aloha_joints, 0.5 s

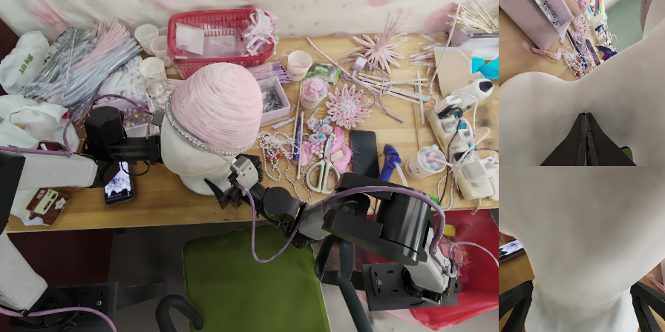R joints 62 132 47 79 16 3, 283 32 73, 69 72 -9, 72 -70 -2, 90. L joints -21 118 47 42 62 -34, 338 113 88, 8 -97 -23, -49 -24 84, 0. Camera 48 -8 727, 34 -4 -94, -7 -100 2
[-0.362, 2.053, 0.829, 0.728, 1.074, -0.590, 0.00, 1.082, 2.304, 0.826, 1.382, 0.277, 0.051, 1.00]

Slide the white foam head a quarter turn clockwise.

[-0.352, 2.179, 1.090, 0.208, 1.337, -0.268, 0.00, 1.212, 2.387, 1.043, 1.246, 0.716, 0.053, 1.00]
